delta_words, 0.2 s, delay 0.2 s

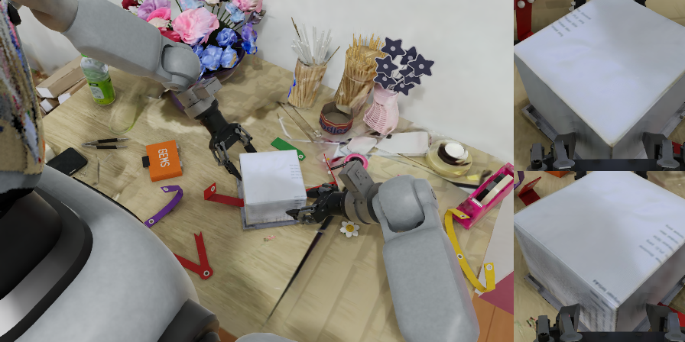R 91 783 480, -54 71 45, 64 0 77, 61. L -19 783 574, 55 71 -44, -63 0 -78, 62. Camera 848, 0 81 59, 100 0 0

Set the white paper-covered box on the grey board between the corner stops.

R left 3 down 7 away 3 tipaway 0 close 1 L right 2 down 6 near 2 tipaway 0 close 2
